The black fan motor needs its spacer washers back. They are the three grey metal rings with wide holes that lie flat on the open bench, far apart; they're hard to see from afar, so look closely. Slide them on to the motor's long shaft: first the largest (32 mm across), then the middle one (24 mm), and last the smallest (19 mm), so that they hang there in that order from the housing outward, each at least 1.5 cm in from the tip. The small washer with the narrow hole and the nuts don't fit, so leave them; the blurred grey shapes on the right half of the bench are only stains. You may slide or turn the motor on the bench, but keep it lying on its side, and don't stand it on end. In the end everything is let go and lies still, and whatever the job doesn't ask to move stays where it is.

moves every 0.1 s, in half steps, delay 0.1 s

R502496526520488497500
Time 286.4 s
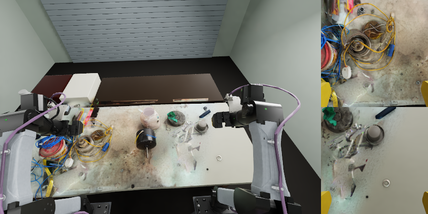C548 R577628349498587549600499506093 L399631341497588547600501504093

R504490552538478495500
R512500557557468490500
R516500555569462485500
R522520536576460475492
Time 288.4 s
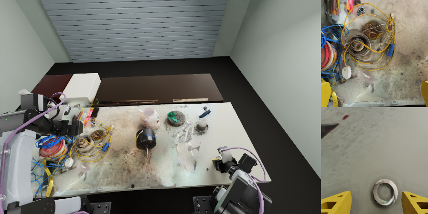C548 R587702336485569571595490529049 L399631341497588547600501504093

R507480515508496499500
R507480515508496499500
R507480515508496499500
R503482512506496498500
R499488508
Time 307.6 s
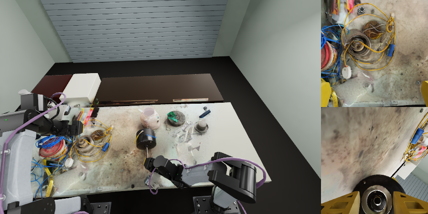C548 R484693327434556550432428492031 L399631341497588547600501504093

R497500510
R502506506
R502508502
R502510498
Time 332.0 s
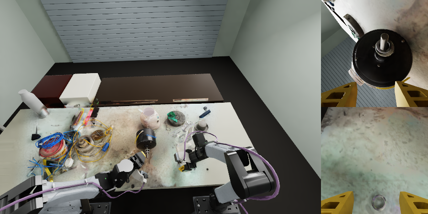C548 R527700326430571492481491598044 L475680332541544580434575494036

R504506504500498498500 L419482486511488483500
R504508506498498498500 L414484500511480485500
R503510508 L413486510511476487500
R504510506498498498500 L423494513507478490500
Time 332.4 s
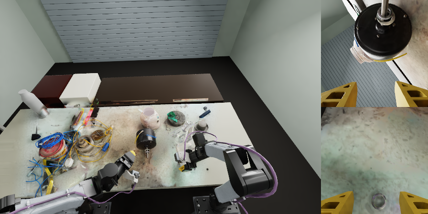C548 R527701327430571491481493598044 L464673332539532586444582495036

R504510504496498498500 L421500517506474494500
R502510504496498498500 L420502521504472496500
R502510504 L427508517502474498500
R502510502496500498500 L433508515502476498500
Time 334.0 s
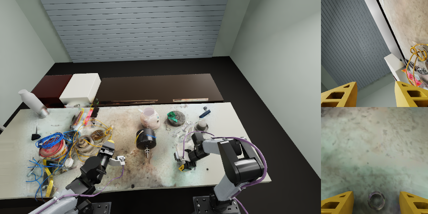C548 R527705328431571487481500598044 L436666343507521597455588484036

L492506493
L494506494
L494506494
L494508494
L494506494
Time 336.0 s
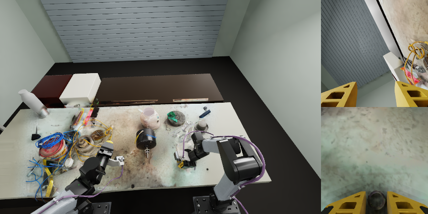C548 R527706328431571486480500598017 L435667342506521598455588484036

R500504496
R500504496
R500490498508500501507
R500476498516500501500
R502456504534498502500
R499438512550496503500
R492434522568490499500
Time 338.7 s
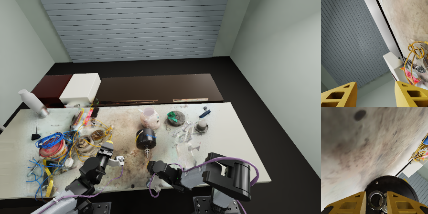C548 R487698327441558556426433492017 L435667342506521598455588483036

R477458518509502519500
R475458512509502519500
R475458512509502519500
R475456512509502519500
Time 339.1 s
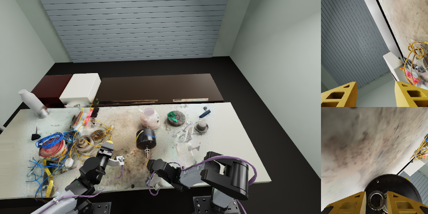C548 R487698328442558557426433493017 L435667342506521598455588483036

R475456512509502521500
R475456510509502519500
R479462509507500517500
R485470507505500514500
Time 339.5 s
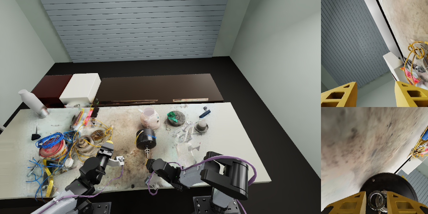C548 R486696329440556557428431492017 L435667342506521598455588483036

R492478505503500510500
R496486502502500506500
R500492500
R500496500
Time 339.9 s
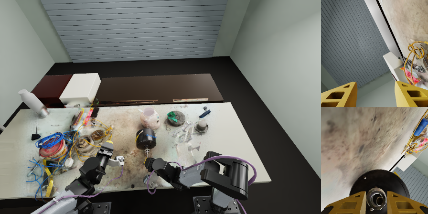C548 R484694330438552559431428490017 L435667342506521598455588483036

R500496500
hold
hold
hold
hold
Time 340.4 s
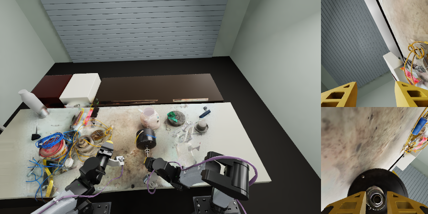C548 R484693330437551559432427490017 L435667342506521598455588483036

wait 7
R502502502
R502500504
R500500504500502500500
R500500504
R498500504
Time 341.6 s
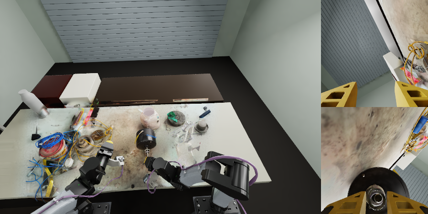C548 R484693330437551559432427491017 L435667342506521598455588483036

R498500506
R497500508500502500500
R497500510
R495500516500504500500
R494500522
R494502524500506500500
R500500500500500500500
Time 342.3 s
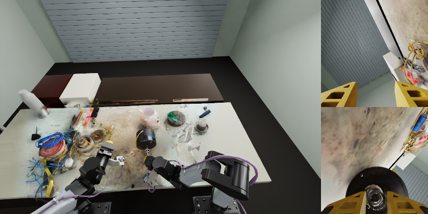C548 R484692332437551559432427491017 L435667342506521598455588483036

R500500500
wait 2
R500502504500502500500
R497504510
R495506514
R495506520500504498500
R494506524500506498500
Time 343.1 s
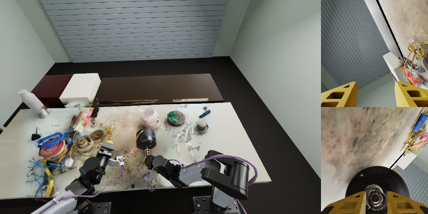C548 R483692333437551559433427492017 L435667342506521598455588483036

R494506524500506498500
R500500500500500500500
R500500500
hold
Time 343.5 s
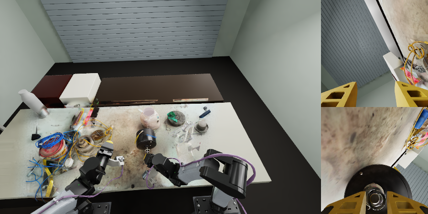C548 R483692334438551560432427493017 L435667342506521598455588483036

hold
R500502504500502500500
R497504510
R497506514500504498500
R495506518
R495506520
R495506516
R495506512
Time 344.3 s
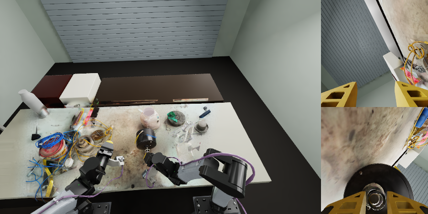C548 R483692336439552560432427494017 L435667342506521598455588483036

R495506510
R495506510
R495506510
R498506506
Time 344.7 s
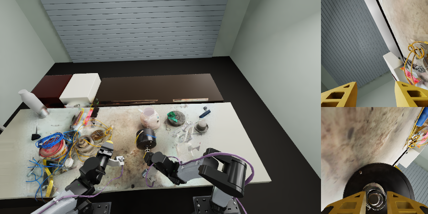C548 R483692336439552560432427494017 L435667342506521598455588483036

R498506500
R500504500
hold
hold
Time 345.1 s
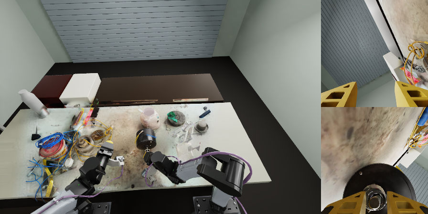C548 R482693337439552560432427495017 L435667342506521598455588483036

hold
hold
hold
hold
hold
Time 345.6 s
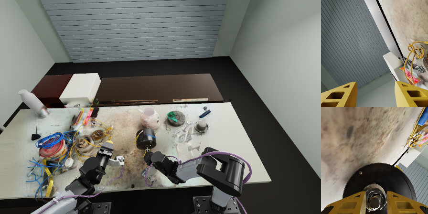C548 R482693337440552561432427495017 L435667342506521598455588483036

R500502498500500500515
R502502498500500500515
R502502498500500500509
hold
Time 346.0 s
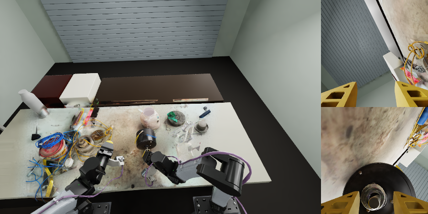C548 R482693337439551561432427494031 L435667342506521598455588483036

R502502498
R504504498
R511496491
R517490481500498502500
R530474468504496506500
R539454455505494510500
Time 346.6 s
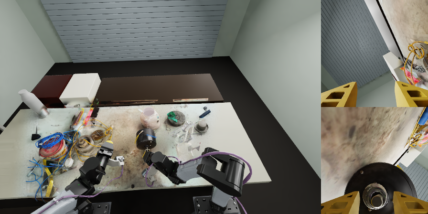C548 R484693337440552561432427495031 L435667342506521598455588483036

R538430442509490521500
R536420436510488525500
R532432440510488523500
R524444448509488521500
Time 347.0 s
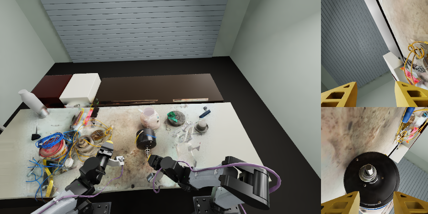C548 R490685330434544561438422489031 L435667342506521598455588483036

R515462463505492514500
R510474473503494510500
R505486482502496506500
R505496486
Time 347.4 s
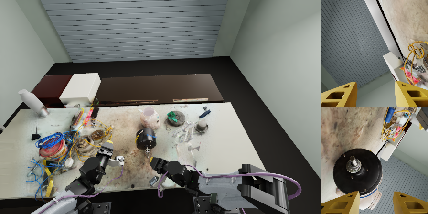C548 R492677324427535559447417483031 L435667342506521598455588483036

R505500490
R505498490
R505498490
R505498490
R503496492
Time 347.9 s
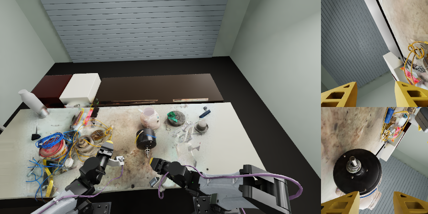C548 R492677323427535559447417482031 L435667342506521598455588483036

R502496496
hold
hold
R502504500
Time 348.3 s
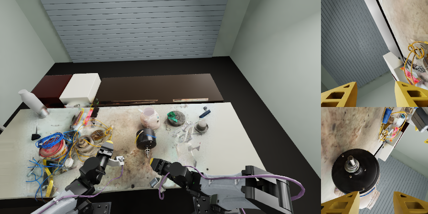C548 R493676322426534558448417482031 L435667342506521598455588483036

hold
hold
hold
hold
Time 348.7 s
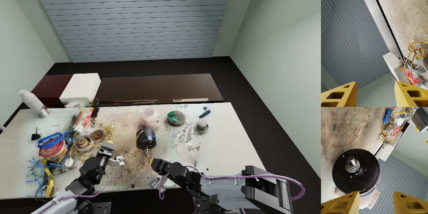C548 R493676322426534558448417482031 L435667342506521598455588483036

hold
hold
hold
hold
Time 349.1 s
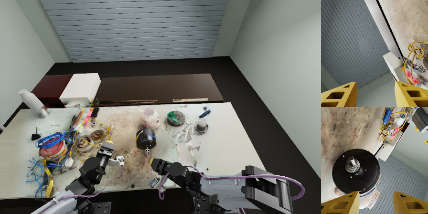C548 R493676322426534558448417482031 L435667342506521598455588483036

hold
hold
hold
hold
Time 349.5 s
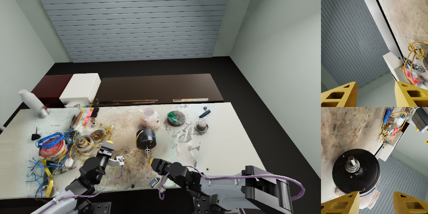C548 R493676322426534558448417482031 L435667342506521598455588483036

done
